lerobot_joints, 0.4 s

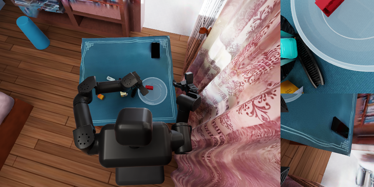R joints -1 -8 -16 -133 34 70 64, 472 -339 120, 77 21 -60, 26 -97 0, 94. L joints -80 20 -102 -96 -22 29 -79, 454 14 25, 17 12 -98, -61 79 -1, 47. Camera -26 -27 1259, 32 -1 -95, -4 -100 -1
{"right_j1.pos": -1.0, "right_j2.pos": -7.7, "right_j3.pos": -15.6, "right_j4.pos": -132.8, "right_j5.pos": 34.3, "right_j6.pos": 70.4, "right_j7.pos": 63.7, "right_grip.pos": 100, "left_j1.pos": -79.6, "left_j2.pos": 19.6, "left_j3.pos": -102.4, "left_j4.pos": -95.6, "left_j5.pos": -22.2, "left_j6.pos": 29.3, "left_j7.pos": -78.9, "left_grip.pos": 50}

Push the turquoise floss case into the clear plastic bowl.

{"right_j1.pos": -1.0, "right_j2.pos": -7.7, "right_j3.pos": -15.6, "right_j4.pos": -132.8, "right_j5.pos": 34.3, "right_j6.pos": 70.4, "right_j7.pos": 63.7, "right_grip.pos": 100, "left_j1.pos": -82.0, "left_j2.pos": 20.3, "left_j3.pos": -100.9, "left_j4.pos": -98.1, "left_j5.pos": -21.1, "left_j6.pos": 29.5, "left_j7.pos": -82.0, "left_grip.pos": 0}
